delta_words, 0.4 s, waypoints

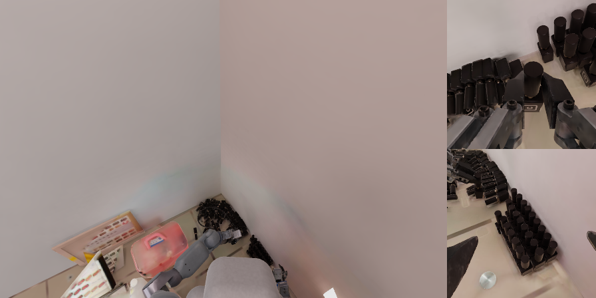R 260 1312 337, -8 59 81, 99 -1 11, 101. L 119 1411 540, 62 70 34, 27 22 -94, 16. Camera 1539, 0 73 68, 100 0 0

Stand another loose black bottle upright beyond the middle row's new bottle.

L right 26 down 13 near 6 tipnear 5 ccw 14 tipright 18 close 16
